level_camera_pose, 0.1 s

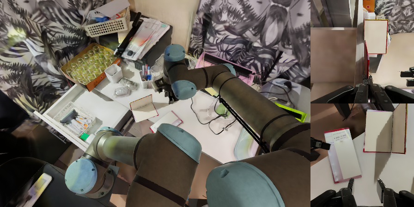R 71 726 445, 0 100 0, -41 0 91, 43. L 55 870 301, -20 0 98, 1 -100 0, 2. Camera 873, 0 87 50, 100 0 0
R518682361500600500459500591043 L514717325480500598501400500002

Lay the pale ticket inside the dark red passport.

R518682361500600500459500591044 L513716325480500598501400500000
